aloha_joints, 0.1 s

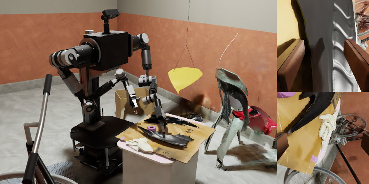R joints 105 -113 -139 -94 -65 102 -19, 368 -142 154, 71 -48 -51, 31 -44 84, 74. L joints -115 -114 153 -50 17 31 -99, 608 -159 54, 58 -61 -55, 3 -66 75, 40. Camera 1332 -1541 902, -53 78 -34, 83 56 0
[-2.008, -1.993, 2.677, -0.879, 0.292, 0.536, -1.736, 0.54, 1.828, -1.980, -2.429, -1.648, -1.137, 1.780, -0.339, 1.00]

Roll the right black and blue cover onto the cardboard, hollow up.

[-1.997, -1.972, 2.689, -0.933, 0.281, 0.566, -1.730, 0.55, 1.847, -1.974, -2.408, -1.704, -1.077, 1.800, -0.298, 1.00]
